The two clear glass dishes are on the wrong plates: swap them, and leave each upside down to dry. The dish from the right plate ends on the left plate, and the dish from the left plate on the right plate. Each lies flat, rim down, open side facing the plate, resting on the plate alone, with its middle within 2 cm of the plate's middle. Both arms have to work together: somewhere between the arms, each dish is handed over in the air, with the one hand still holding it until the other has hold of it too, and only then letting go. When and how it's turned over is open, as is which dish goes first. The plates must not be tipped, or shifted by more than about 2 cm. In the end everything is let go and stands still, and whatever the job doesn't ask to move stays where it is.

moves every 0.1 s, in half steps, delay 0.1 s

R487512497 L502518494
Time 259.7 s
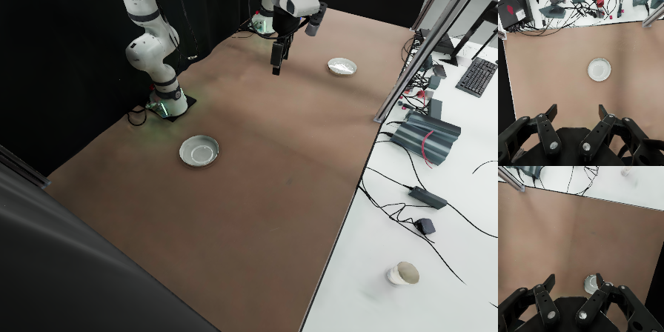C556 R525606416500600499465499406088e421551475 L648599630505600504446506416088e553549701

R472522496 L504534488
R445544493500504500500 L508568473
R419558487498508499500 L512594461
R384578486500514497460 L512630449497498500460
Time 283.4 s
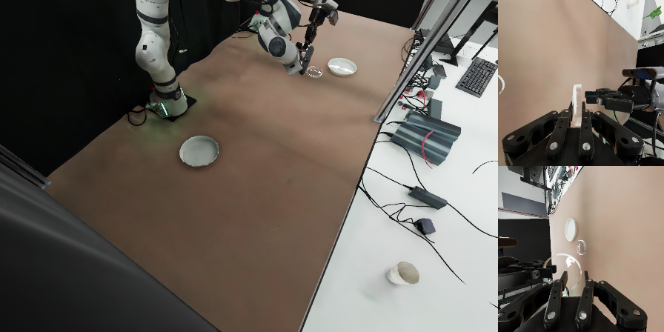C556 R565663526542559569472581449040e440558489 L574656539469579447460439432020e559559677

R433360430477500520520 L595544609539508469490
R439364445474502520520 L596542608550510458490
R447372454474502520508 L592534597556510455490
R457392464477502520500 L592532584556510455490
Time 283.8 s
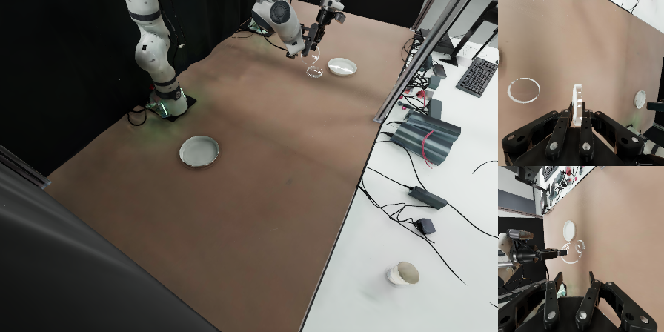C556 R559642518537570561467572439060e425551488 L588663551479591464451458424020e560559677

R471408469480502520500 L595534577556508455490
R482432474486502515500 L602542567557508456490
R490452477490502513500 L606550560558508454490
R492478478494502511500 L609558552558510454490
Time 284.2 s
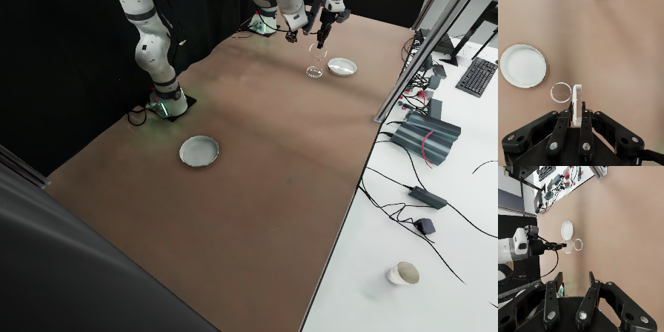C556 R556626516534577555463564433060e417548488 L601665562500600491441493419020e559561674

R490494477497504510500 L613560547558510454490
R490502477497504510500 L614560546558510454490
R488506476495504509500 L617556545558510454490
R488506476495502509500 L618554544560508453490
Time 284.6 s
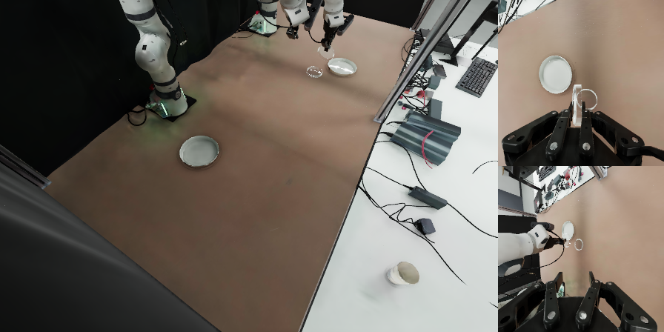C556 R556623516533577554463564432060e417548488 L615673569522596519440529425020e561568664

R488506476497502508500 L618550544560508453490
R492502481498502506500 L615550541557508453490
R495500486 L610548540556510455490
R498498493 L608546541552510457490
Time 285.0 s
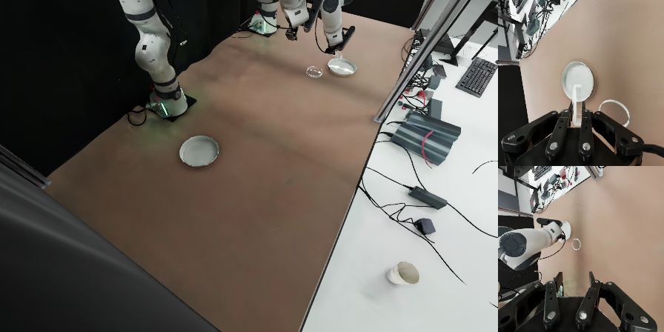C556 R555624514531579553460562432060e417548487 L629680575543580543447560440020e561581652

L604544543548508461490
L596542542536506470490
L591542543526504480490
L578532540518504486490
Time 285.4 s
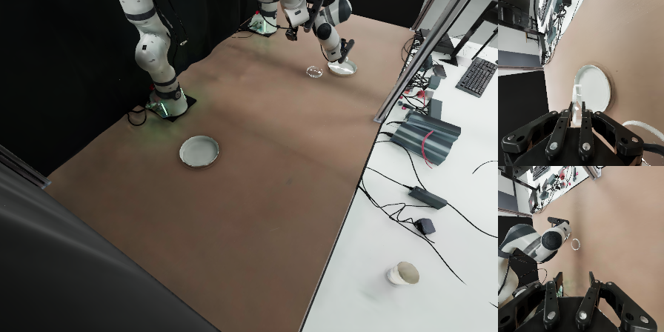C556 R555624513531579553460561432060e417548487 L641688580556562555457578456020e561594644

L565522538512502491490
L548510527509504495490
L538504519506504495490
L532502515505506496490
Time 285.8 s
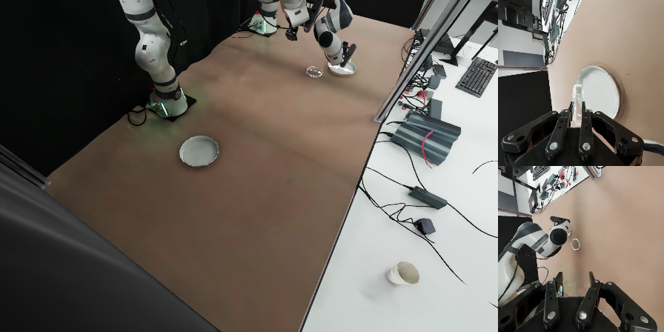C556 R555624513531579553460561432060e417548487 L646692584557558558460581458020e563598642

L527502514505506496490
L527502514505506496490
L527502514505506496490
L522506514506504499490
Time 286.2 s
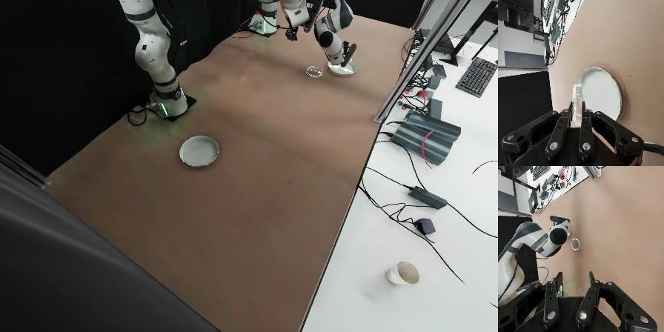C556 R555624513531579553460561432060e417548487 L648691584558557558460582459020e563598642

L515508514
L507506511
L502502504
hold
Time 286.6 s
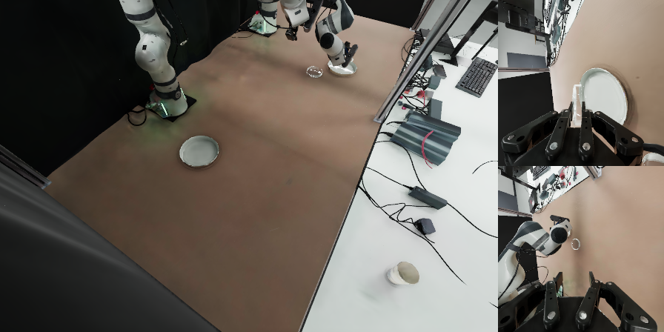C556 R554624514531579553460561432060e417548487 L650692586559556558460583461020e564599643

L497496498
L496496499
L498500499
L501506498
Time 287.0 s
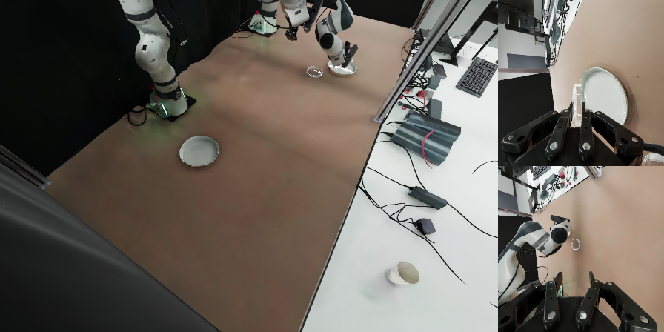C556 R554624514531579553460561432060e417548487 L650692586559556558460583462020e564599643

L503512500
L506516499
L507522501
L510522500
L510524500
L508524499
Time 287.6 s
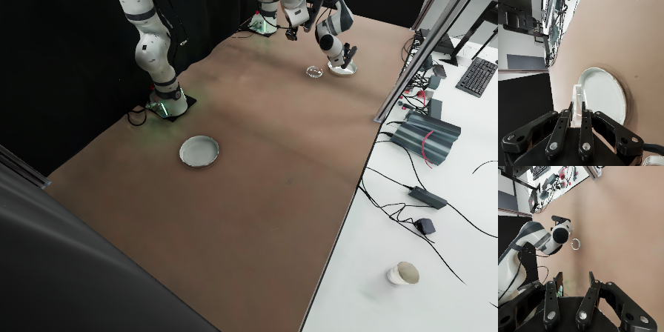C556 R555624514531579553460561432060e417548487 L650695586559556558459583462020e564600642

L508522496
L506522495
L506524495
L508522493
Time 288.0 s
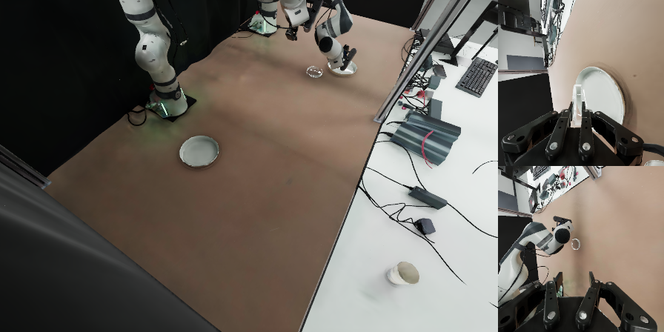C556 R555624513531579553460561432060e417548487 L651697586559556558458583463020e565601642

L508524493
L508524493
L509522492496496495490
L509524492496496495490
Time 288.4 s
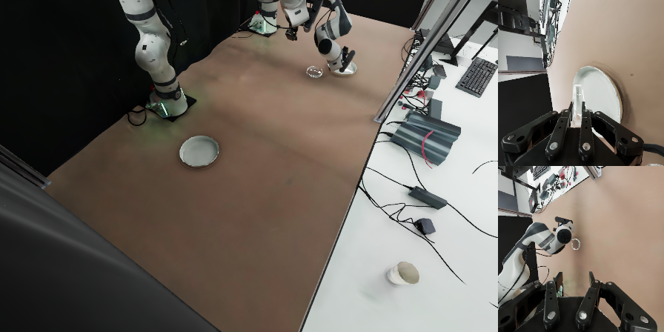C556 R555624513531579553460561432060e417548487 L650700587559556558458583464020e565603641

L509524492496496495490
L509524492495496496490
L508524493495496496490
L508524493494496495490
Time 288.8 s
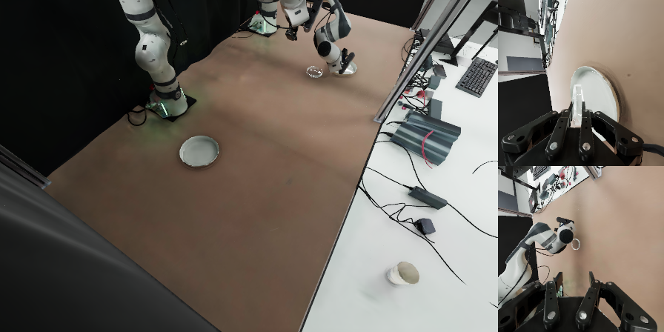C556 R555624513531579553460561432060e417548487 L651703586559555558457583464020e565604641

L508522493494496495490
L506522492495494496490
L506522492495496496490
L500500500500500500490
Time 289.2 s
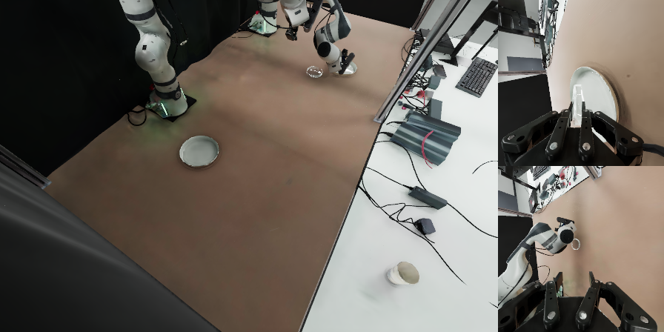C556 R554624513531579553460561432060e417548487 L651703586560555558458583464020e565605641

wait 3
L500500500500500500514
L500500500500500500513
L499500502500500500513
L497502500500500500505
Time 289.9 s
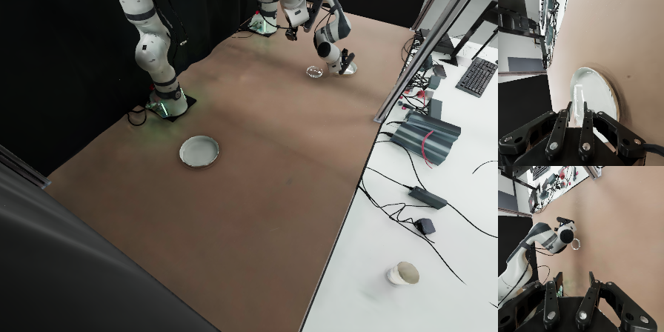C556 R554624513531579553460561432060e416548487 L651703586560555558458584465030e565605641

hold
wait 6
L495502496497496498500
L490504490494492498500
L485508483495492496500
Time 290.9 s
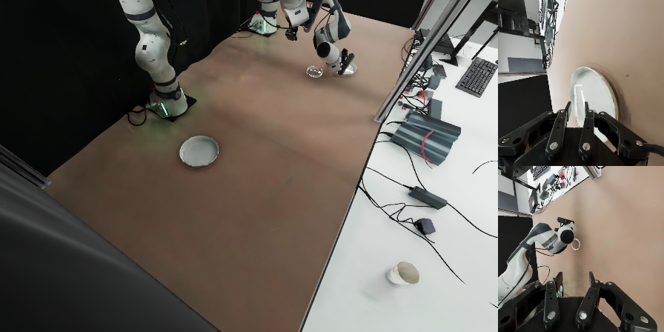C556 R554624513531579553460561432060e416548487 L651703586560555558458584465032e565605641

L480510480495492496500
L478512476497494498500
L477514477497494498500
L471512472498492499500
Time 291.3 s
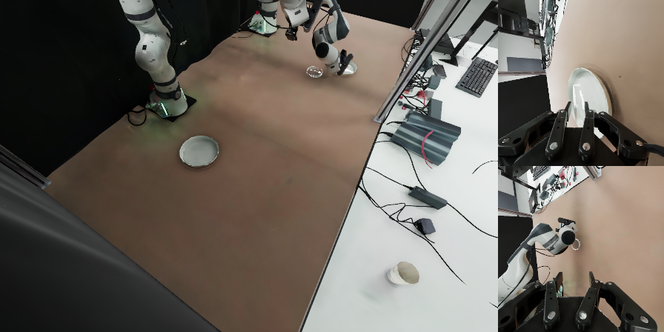C556 R554624513531579553460561432060e416548487 L649704584561556557458583463032e564606640

L465508467498492499500
L462490468498492499500
L459474471498492499500
L448458482492488504500
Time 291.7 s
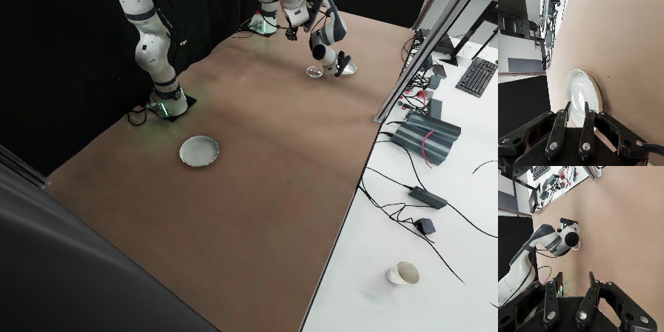C556 R554624513531579553460561432060e416548487 L645703580562555556459583464032e563607639

L436450491486486512500
L428454505470482525500
L422456518460478535500
L423466534451476543500
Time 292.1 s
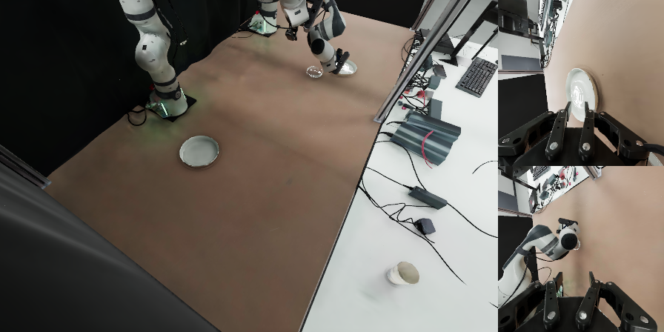C556 R554624513531579553460561432060e416548487 L638698575558562554456579457032e561602641

L422474545446476547500
L420484554445474548500
L416490559445474548500
L416496559446476547500
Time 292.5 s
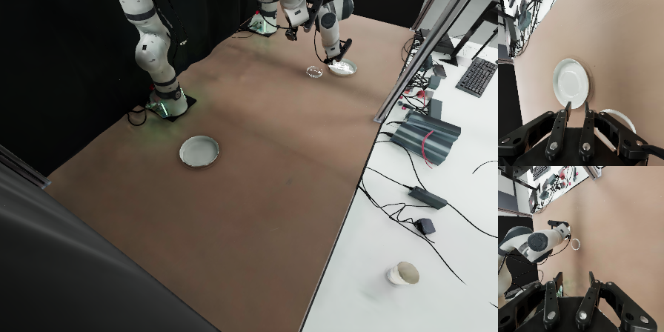C556 R554624513531579553460561432060e416548487 L629695578538584539446554435032e565584652

L419500556448476543500
L427502552454480540500
L434502545459482536500
L446502537465486531500
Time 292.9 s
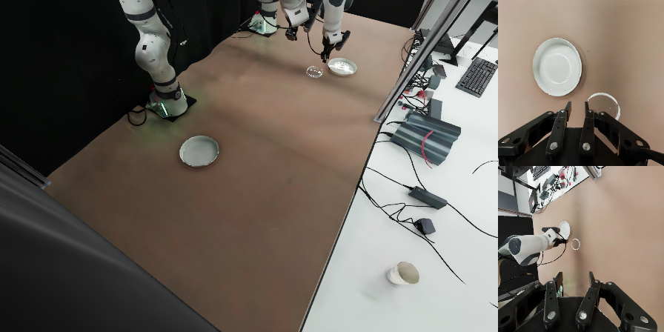C556 R554624513531579553460561432060e416548487 L620697584516597518445524420032e567570665

L454502530469488527500
L463504522476490522500
L469506517482492516500
L477500510489492511500
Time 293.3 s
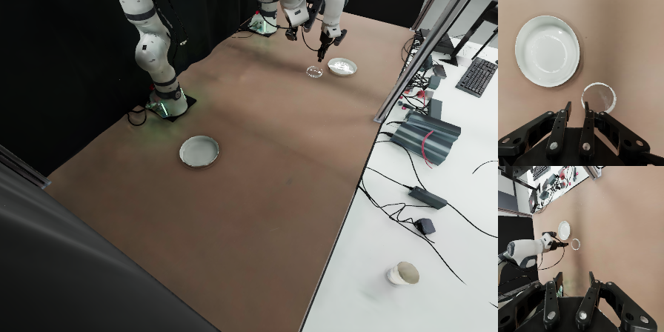C556 R554624513531579553460561432060e416548487 L614699588504600505447507416032e568565673

L485494503491494508500
L490488497492494507500
L494484495494496505500
L495482496494496505500
